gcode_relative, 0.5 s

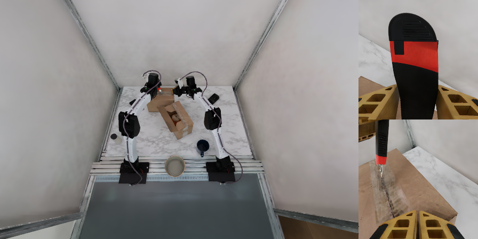R 572 39 177, 34 86 -38, 86 -45 -25, 1. L 597 180 249, 88 11 -46, 32 -85 42, 37. Camera -157 1 984, 49 -1 -87, -1 -100 1

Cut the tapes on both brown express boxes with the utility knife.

T1 G91 G1 X0.0 Y0.0 Z0.0 A0.0 B0.0 C0.0 S0.1
T2 G91 G1 X0.9 Y4.5 Z5.8 A0.3 B0.8 C0.0 S0.0
